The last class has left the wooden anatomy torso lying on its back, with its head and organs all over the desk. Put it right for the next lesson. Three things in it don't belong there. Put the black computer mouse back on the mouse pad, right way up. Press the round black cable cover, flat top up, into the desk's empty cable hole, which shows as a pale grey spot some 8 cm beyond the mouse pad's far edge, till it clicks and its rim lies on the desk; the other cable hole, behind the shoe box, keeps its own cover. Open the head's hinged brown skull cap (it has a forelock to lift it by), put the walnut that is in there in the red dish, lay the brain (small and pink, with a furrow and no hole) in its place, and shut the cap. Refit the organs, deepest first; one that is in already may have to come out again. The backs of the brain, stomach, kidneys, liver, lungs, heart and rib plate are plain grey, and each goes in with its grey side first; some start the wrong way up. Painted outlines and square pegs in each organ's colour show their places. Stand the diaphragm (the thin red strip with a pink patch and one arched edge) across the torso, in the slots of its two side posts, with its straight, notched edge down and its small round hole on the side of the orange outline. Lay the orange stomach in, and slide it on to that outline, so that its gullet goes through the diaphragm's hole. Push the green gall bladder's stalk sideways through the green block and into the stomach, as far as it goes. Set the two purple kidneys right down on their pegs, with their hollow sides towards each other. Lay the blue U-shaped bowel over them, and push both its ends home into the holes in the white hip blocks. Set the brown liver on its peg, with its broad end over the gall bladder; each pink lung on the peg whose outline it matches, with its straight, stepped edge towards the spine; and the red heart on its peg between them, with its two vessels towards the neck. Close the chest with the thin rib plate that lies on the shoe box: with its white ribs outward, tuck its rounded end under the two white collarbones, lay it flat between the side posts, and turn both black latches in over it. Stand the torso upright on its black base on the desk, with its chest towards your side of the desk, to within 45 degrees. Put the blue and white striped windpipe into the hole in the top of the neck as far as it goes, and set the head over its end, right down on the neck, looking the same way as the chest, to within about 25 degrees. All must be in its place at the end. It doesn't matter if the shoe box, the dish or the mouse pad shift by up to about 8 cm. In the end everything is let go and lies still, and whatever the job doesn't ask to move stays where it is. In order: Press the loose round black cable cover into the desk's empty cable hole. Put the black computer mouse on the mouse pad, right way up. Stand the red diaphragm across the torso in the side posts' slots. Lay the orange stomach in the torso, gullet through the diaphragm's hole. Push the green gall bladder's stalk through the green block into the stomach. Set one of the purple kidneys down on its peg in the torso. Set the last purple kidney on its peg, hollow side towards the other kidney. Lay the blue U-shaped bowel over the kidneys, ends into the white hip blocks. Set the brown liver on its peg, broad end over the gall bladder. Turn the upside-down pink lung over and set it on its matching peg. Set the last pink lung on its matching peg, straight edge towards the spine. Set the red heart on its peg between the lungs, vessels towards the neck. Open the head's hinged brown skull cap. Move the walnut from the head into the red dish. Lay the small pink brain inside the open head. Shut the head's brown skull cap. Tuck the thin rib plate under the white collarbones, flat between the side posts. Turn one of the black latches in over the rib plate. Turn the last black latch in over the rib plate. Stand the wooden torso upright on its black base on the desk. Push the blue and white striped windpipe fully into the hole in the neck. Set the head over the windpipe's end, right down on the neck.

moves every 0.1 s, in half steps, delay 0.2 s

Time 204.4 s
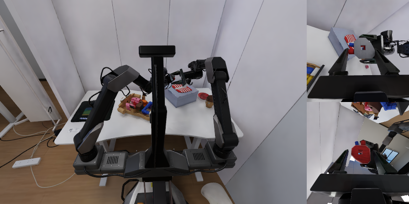C537 R533604448402520495511533406070 L532603447543524587570431484069

R496502498
hold
R500500500500500497471
R502498499500500497471
R500498500500500500483
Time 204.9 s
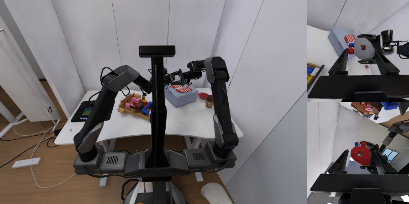C537 R532605447402521495511533406064 L532603447543524587570431484069

R500500500500500500488
R500502500500500500488
R500500500500500500488
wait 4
L500500500500500500514
L500500500500500500514
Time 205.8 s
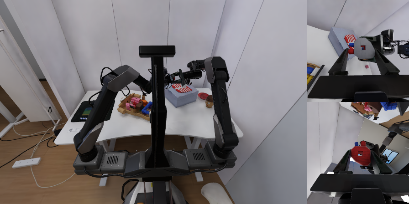C537 R532604447402521495512533406054 L532603447543524587570431484069

L500500500500500500510
hold
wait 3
L490496479
L479490460
L477484446
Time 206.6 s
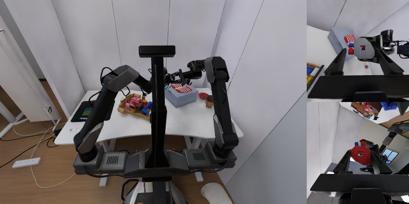C537 R532604447402521495512533406054 L531603447543523587570430484081

L479478442
L488482462
L496490483
L499496496
L499504496
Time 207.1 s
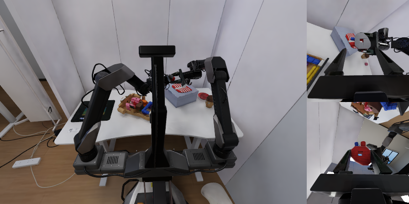C537 R532604447402521495512533406054 L527600438543523587570430484081

L500504497
L502504496
L500502497
hold
hold
hold
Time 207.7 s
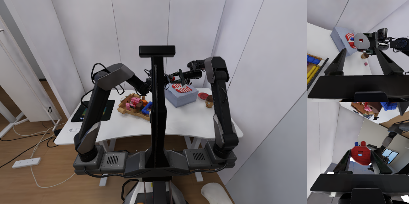C537 R532604447402521495512533406054 L527600437543523587570430484081

hold
R484498506519496494490 L490472504498500504500
R467494510538490488490 L478444506495500507500
R450504512552484487490 L439424518496500511500
R444520512556482485490 L400422529496500517500
R443536510555482484490 L369448529493498522500
R443538510555482487490 L361462523491498521500
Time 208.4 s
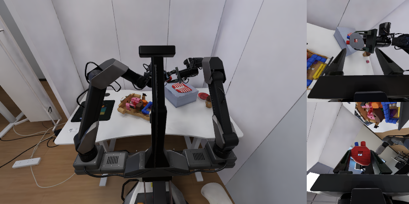C537 R525605449405531496522556420054 L521594437543532584576436486081

R441536509556480488490 L359478511489498520500
R443538507556480485490 L357494503487498522500
R441538506553480485490 L360504489486500520500
R440536507555480487490 L361508480486498517500
R440536504555478487490 L365510469488498516500
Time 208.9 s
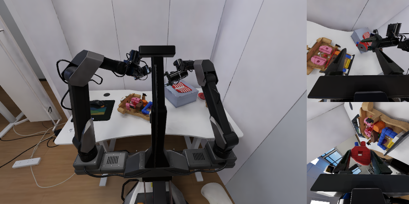C537 R512615452411545500542583462054 L491592439538550578587452489081

R440538502555478487490 L368512461486496515500
R439540500553478485490 L373516452486494512500
R439538497552476487490 L376518446488494511500
R439536497552476487490 L381522439489494512500
R439536497553478485490 L384524437491492511500
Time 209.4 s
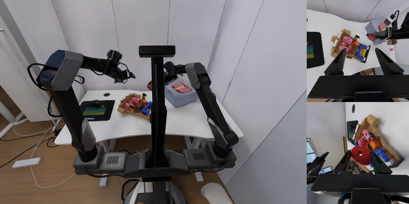C537 R498624454417554509555582515054 L463598429532565569592462493081

R437532494553478485490 L390526431495488510500
R437532489553476485490 L390530429499484511500
R439530487552478487490 L393532426503482516500
R441532487551478485490 L393532429507480518500
R440532483549478484490 L400530436513478524500
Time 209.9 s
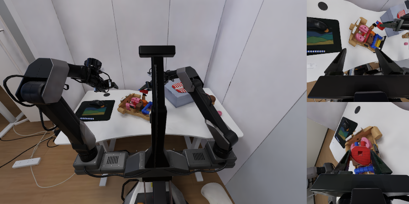C537 R483632453421558521557554562054 L438607413522573565596472500081

R442530482549480484490 L399530442514472528500
R448528479545482485490 L417522456512476526500
R455526478539484487490 L433516468511480525500
R468526485528488489490 L449506481510484521500
R477526488518492493490 L460504487507488515500
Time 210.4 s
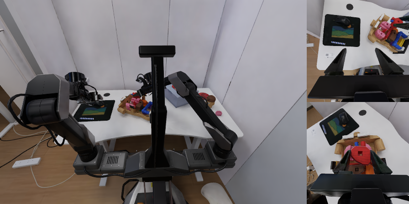C537 R470639450425557534549513586054 L417615400497569572599491513081

R489522496509496498490 L476500494505494509500
R497518500 L489500496501496504500
R501514502 L496498498
R503510503
R503506503
